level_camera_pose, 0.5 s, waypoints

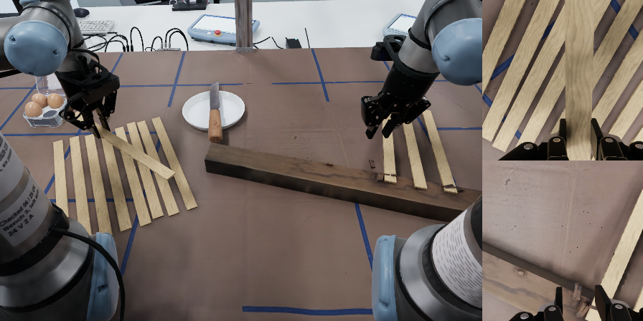R 277 465 531, -12 99 8, 98 11 14, 35. L -349 498 598, -1 100 -1, -62 -1 -79, 24. Camera 601, -2 71 70, 100 3 0
R569616383488599508598511514035 L413624400499600499438499421024

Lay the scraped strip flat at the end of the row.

R577629368500600500595500469036 L373634388499600500410499456000
